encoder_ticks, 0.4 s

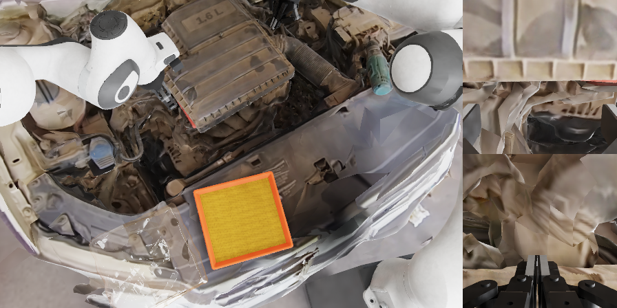R joints -8 56 21 -64 -5 119 28, 769 -269 105, 1 23 -97, -92 -39 -10, 1. L joints 5 34 -31 -111 26 152 -19, 602 88 90, 17 -15 -97, -92 -39 -10, 85. Camera 39 16 896, 39 -8 -92, -20 -98 0
1956,2680,2288,1318,1995,3407,2364,1,2099,2438,1697,783,2342,3776,1832,85

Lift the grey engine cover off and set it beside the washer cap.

1965,2705,2283,1329,1991,3425,2362,0,2077,2467,1722,796,2359,3798,1819,85
